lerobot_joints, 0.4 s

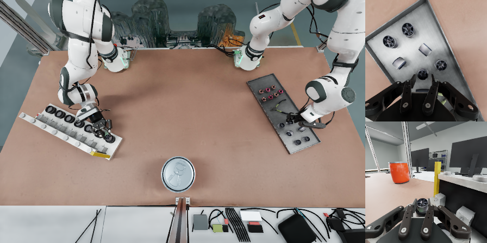R joints 43 46 -46 -140 152 93 -149, 609 -467 80, 83 52 -22, 53 -85 -1, 36. L joints 20 23 2 -129 0 151 32, 496 738 39, -1 0 -100, -16 -99 0, 49. Camera 818 25 943, -33 -2 -94, 0 100 -2
{"right_j1.pos": 42.7, "right_j2.pos": 46.2, "right_j3.pos": -45.5, "right_j4.pos": -139.5, "right_j5.pos": 151.8, "right_j6.pos": 92.9, "right_j7.pos": -148.9, "right_grip.pos": 40, "left_j1.pos": 20.0, "left_j2.pos": 23.3, "left_j3.pos": 1.9, "left_j4.pos": -128.6, "left_j5.pos": 0.1, "left_j6.pos": 151.1, "left_j7.pos": 31.7, "left_grip.pos": 56}

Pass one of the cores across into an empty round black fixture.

{"right_j1.pos": 40.7, "right_j2.pos": 49.4, "right_j3.pos": -43.3, "right_j4.pos": -137.7, "right_j5.pos": 153.4, "right_j6.pos": 91.3, "right_j7.pos": -149.7, "right_grip.pos": 0, "left_j1.pos": 20.2, "left_j2.pos": 25.8, "left_j3.pos": 1.8, "left_j4.pos": -127.4, "left_j5.pos": -0.1, "left_j6.pos": 152.6, "left_j7.pos": 31.8, "left_grip.pos": 56}
